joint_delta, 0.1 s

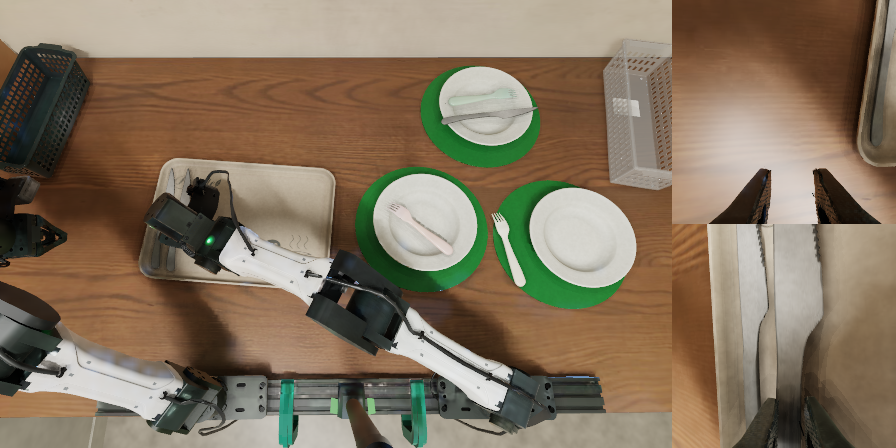R joints 64 157 132 -20 4 74, 321 351 21, 37 59 -71, -7 -75 -66, 14. L joints 54 117 97 -72 21 53, 267 526 122, 27 -24 -93, 0 -97 25, 23. Camera 63 34 785, 33 -1 -95, 0 -100 1

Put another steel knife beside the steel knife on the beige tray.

R504500507505514499494 L500500500500500500499
